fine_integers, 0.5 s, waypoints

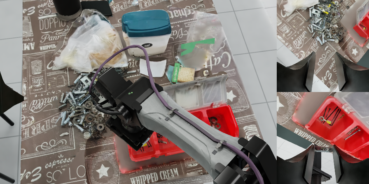R 246 11 105, 10 10 -99, 78 -63 1, 36. L 312 309 237, 58 -57 -58, -56 -80 23, 38. Camera -1 -1 868, 45 3 -89, 1 -100 -2
24594,1113,10485,-27812,-13334,-2019,3573,31237,30918,23674,23689,-6024,10868,3782

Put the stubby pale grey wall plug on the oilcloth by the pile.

22159,12278,9725,-30077,-6852,-3273,2908,31235,30917,23682,23686,-6018,10859,3826
